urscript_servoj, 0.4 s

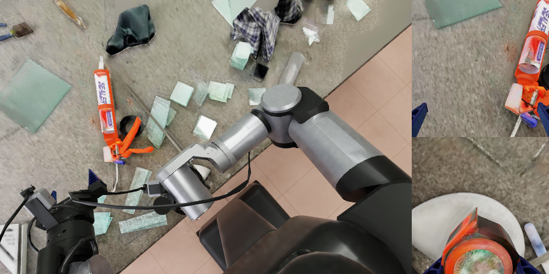R joints -58 -24 68 -108 -49 92 -58, 252 8 52, 7 12 -99, 85 -53 0, 60. L joints -8 9 7 -137 14 84 93, 438 224 205, 79 -11 -60, -15 -99 -2, 103. Camera 234 -62 822, 11 -9 -99, -65 -76 0
servoj([-1.0159, -0.4275, 1.1939, -1.8906, -0.8596, 1.5982, -1.0179]) # right
rq_move(108) # right
servoj([-0.1416, 0.1545, 0.1280, -2.3829, 0.2411, 1.4652, 1.6198]) # left
rq_move(0) # left

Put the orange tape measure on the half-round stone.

servoj([-1.0396, -0.4302, 1.2347, -1.8716, -0.8713, 1.5534, -1.0040]) # right
rq_move(210) # right
